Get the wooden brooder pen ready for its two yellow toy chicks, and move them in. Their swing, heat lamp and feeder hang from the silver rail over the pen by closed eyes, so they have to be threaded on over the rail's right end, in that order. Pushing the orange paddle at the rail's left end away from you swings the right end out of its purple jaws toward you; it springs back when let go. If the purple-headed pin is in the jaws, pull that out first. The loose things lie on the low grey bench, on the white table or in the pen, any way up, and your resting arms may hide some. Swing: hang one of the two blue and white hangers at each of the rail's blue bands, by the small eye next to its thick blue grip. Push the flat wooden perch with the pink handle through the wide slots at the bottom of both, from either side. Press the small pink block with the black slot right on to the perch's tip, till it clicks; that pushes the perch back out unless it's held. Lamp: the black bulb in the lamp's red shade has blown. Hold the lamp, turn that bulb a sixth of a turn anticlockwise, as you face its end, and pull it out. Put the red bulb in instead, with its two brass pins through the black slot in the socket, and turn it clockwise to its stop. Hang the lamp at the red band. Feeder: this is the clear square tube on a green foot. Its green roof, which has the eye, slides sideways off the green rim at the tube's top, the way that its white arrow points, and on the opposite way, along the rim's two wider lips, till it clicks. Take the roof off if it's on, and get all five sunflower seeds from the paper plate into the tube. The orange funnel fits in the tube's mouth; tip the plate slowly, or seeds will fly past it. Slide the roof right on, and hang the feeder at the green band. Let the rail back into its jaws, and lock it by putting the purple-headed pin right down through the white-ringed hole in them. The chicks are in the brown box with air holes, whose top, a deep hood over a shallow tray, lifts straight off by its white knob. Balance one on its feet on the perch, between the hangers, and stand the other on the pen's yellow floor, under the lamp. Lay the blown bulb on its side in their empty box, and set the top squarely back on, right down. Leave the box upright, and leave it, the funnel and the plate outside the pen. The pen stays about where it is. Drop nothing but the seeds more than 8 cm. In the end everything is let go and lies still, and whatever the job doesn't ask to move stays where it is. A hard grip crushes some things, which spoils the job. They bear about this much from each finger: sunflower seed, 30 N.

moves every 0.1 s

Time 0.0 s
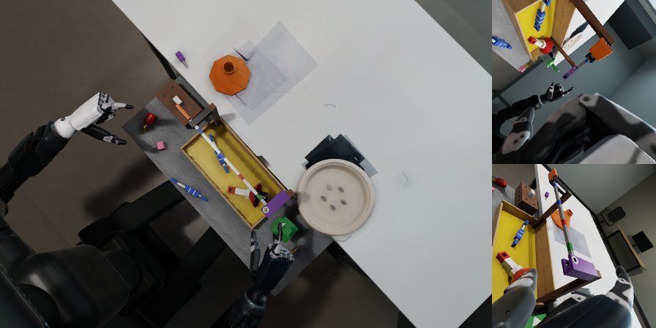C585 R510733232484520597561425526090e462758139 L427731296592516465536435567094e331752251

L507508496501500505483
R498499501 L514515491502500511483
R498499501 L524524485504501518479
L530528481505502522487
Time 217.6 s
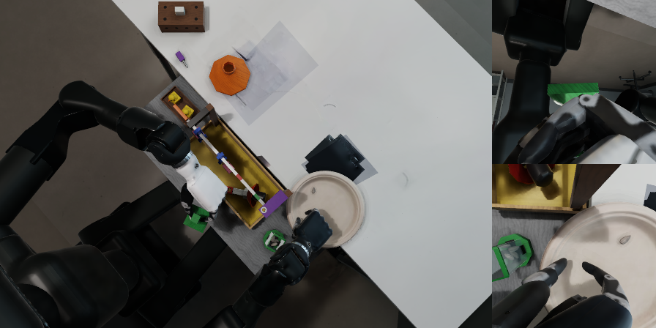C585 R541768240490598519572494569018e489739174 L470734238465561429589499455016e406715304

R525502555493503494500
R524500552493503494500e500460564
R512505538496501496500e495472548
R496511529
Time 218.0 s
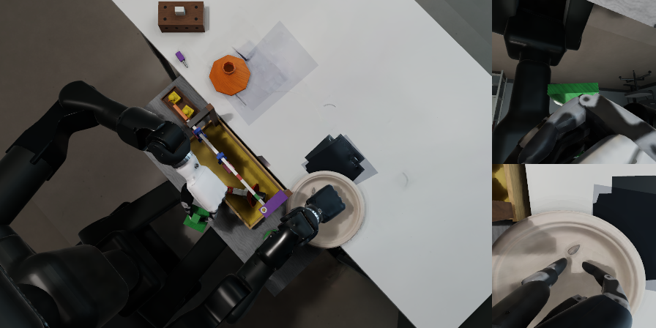C585 R550771255499599512575493566018e490728192 L470734238465561429589499455016e406715304

R494513515
R496514503
R498509501500499501490
R498507501500499501490
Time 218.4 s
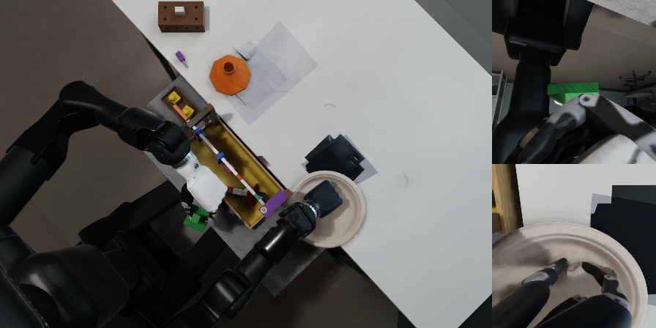C585 R550775257498599512574493567016e490727195 L470734238465561429589499455016e406715304

R497508501499499501490
R496509500499499501495
R495507500e494503504
R495506500e494504504
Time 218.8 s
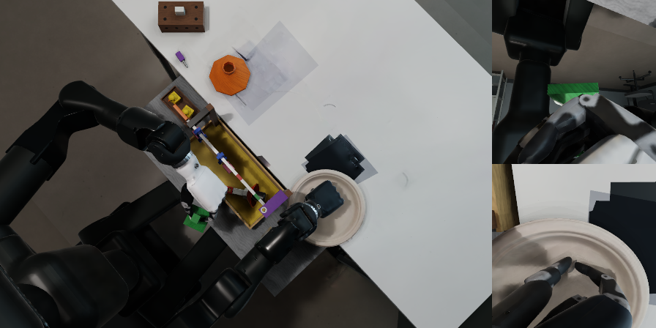C585 R551775257499599512574493567004e489726196 L470734238465561429589499455016e406715304

R493506502
R494505502
R494505502
R494506501
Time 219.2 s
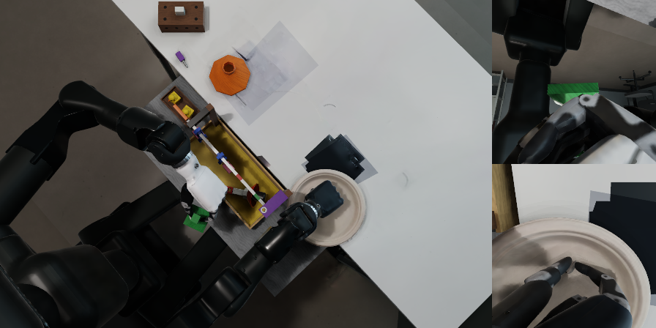C585 R551775257499599512574493567004e489726196 L470734238465561429589499455016e406715304

R494505501
R495505501
R495505501
R495504501
R496504501
R496504501
R496504501
R496504501
R496504501
R496504500
R496504500
R496504500
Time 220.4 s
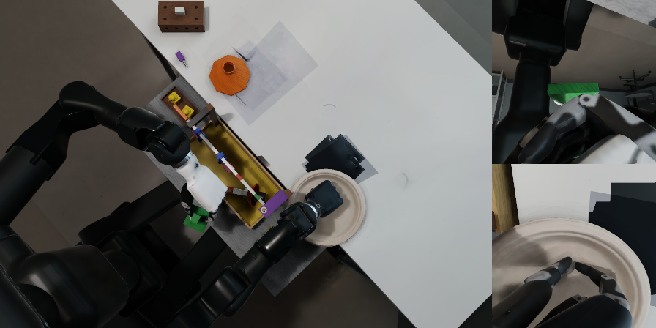C585 R551775257499599512574493567004e489727196 L470734238465561429589499455016e406715304

R497493499
R498482497499501501500
R495474488500498500500
R495468480501494498500
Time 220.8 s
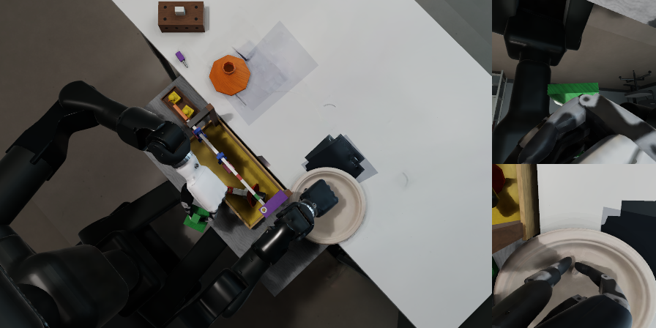C585 R544770256494599510570497571004e488730193 L470734238465561429589499455016e406715304

R490477464501490498500
R485487451500488500500
R485494448499489499500
R488496451499491499500
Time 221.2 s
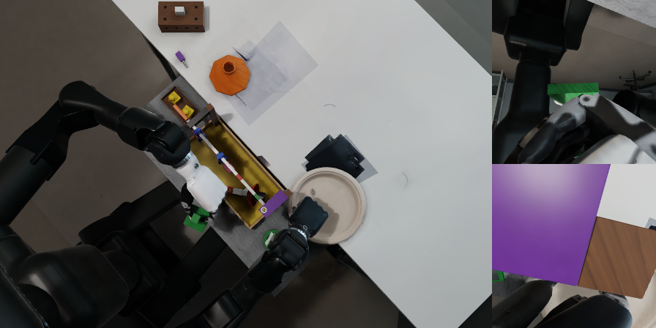C585 R534766243489599509555499583004e487739179 L470734238465561429589499455016e406715304

R484494450499489500500
R480492446498486500500
R482493447498487499500e510505441
R484494451498489498500e514497437
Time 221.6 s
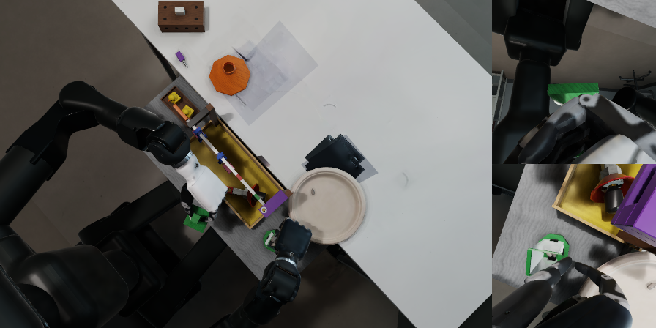C585 R521764228483598506534500594004e487744163 L470734238465561429589499455016e406715304

R497500461498495497500
R507505473498500496500
R506503487
R504497495e507493487
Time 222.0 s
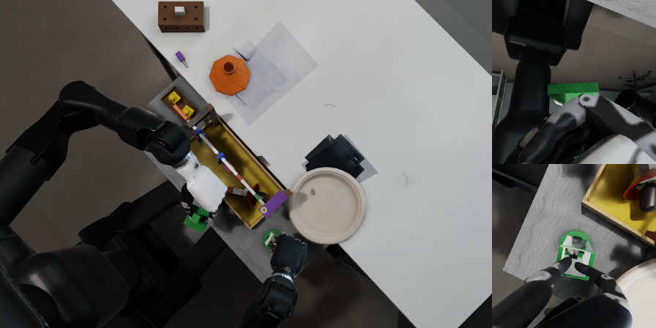C585 R520766220484599503531502595004e488745153 L470734238465561429589499455016e406715304

R505494499e509492490
R510492497501501497500
R509492498501501498500
R507493499
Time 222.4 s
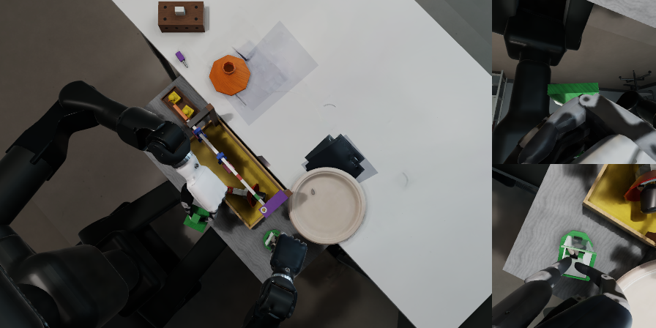C585 R521766219485599503531502595004e489743151 L470734238465561429589499455016e406715304

R505495499
R503496500
R502498501
hold
